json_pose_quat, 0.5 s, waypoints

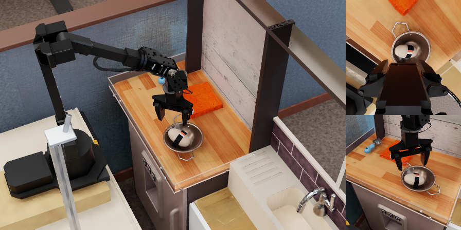R 257 -26 99, 3 -4 -100, 70 -72 5, 56. Camera -128 -867 1079, 29 63 -72, 91 -42 -1
{"arm": {"position": [0.257, -0.026, 0.099], "rotation": [0.025, 0.926, 0.376, 0.009], "gripper": 0.056}}

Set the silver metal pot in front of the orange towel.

{"arm": {"position": [0.254, -0.091, 0.064], "rotation": [-0.001, 0.815, 0.579, 0.000]}}
